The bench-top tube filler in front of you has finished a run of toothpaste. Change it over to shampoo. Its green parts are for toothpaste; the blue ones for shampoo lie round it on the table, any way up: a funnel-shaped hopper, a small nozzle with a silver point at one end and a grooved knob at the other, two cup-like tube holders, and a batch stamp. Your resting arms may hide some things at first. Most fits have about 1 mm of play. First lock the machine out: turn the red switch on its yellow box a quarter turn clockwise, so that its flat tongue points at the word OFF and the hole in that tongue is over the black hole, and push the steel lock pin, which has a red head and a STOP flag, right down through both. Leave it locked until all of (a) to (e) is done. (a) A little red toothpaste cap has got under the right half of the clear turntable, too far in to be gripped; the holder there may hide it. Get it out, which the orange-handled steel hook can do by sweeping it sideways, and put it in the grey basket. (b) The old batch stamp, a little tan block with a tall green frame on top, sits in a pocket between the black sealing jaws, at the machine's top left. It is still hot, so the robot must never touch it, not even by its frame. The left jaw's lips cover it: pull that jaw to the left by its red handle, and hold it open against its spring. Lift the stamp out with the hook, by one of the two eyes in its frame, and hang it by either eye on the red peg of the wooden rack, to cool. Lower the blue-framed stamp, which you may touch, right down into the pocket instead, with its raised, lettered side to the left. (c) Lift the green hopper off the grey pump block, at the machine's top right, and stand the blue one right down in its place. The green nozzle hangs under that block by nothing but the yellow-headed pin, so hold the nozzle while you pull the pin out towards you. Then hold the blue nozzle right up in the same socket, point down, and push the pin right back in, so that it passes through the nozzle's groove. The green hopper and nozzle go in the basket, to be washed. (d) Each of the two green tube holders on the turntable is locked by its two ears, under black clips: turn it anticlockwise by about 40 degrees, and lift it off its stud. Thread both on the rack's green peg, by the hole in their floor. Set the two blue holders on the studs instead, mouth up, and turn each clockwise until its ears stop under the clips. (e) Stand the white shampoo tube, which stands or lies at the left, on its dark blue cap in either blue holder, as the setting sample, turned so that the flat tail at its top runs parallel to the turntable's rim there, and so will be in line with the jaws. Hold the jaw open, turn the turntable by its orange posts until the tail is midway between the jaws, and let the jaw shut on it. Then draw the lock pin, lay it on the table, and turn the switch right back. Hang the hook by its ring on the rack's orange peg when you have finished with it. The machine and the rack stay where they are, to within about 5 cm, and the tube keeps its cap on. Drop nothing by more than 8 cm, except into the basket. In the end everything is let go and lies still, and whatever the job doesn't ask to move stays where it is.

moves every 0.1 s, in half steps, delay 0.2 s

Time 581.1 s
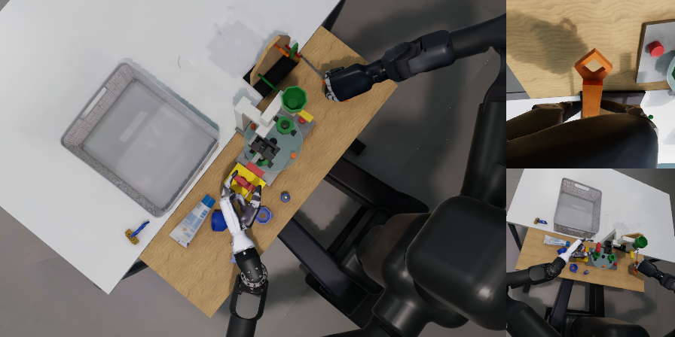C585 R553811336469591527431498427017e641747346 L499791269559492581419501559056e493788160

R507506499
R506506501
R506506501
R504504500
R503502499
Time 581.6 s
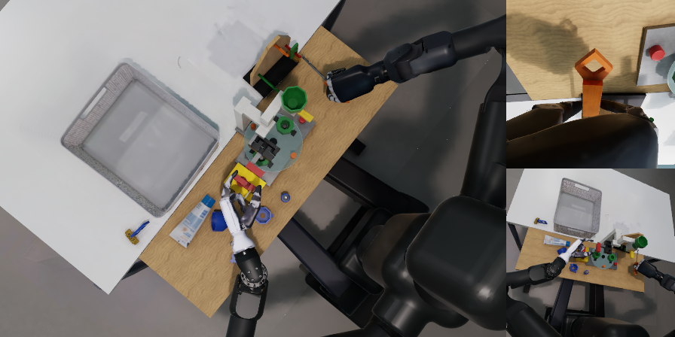C585 R554811336470591527431499428017e642747346 L499791269559492581419501559056e493788160

hold
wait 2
R501486498486506498490
R500472496469512495490
R497460497466514498490
R493454501469516502490
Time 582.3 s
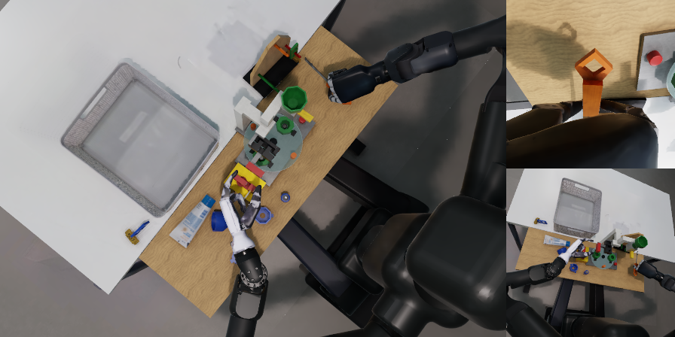C585 R556811334475595517428493431017e643746345 L499791269559492581419501559056e493788160

R494456498467516501490
R496456498466516503490
R496456498466516503490
R496458498466516503490
R494458498468518504490
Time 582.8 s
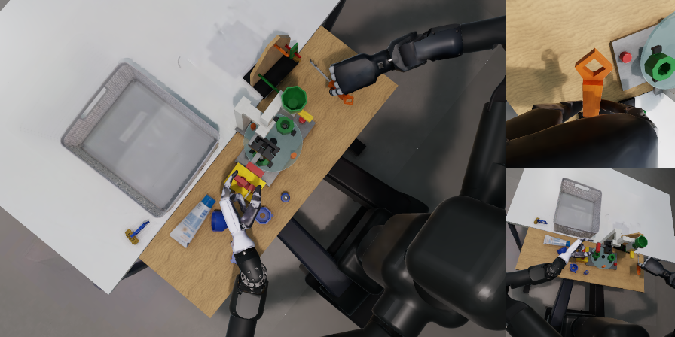C585 R556801332476597490419474447017e645743345 L499791269559492581419501559056e493788160

R495460496468518504490
R498464495466518503490
R499468491466518503490
R499472493467518505490
R499476491467518505490
